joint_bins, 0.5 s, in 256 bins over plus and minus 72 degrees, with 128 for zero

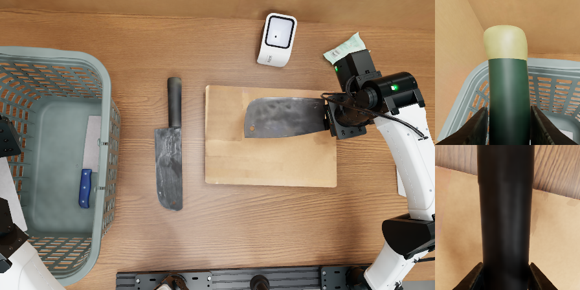R joints 16 131 127 -89 5 94, 418 -153 141, -4 -11 -99, -98 -20 6, 31. L joints 40 99 112 -47 15 28, 403 522 386, 78 30 -55, 20 -95 -23, 30. Camera 296 205 851, 9 -9 -99, -1 -100 9

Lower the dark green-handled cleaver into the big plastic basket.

129 131 114 139 129 129 0 128 127 126 129 129 128 0
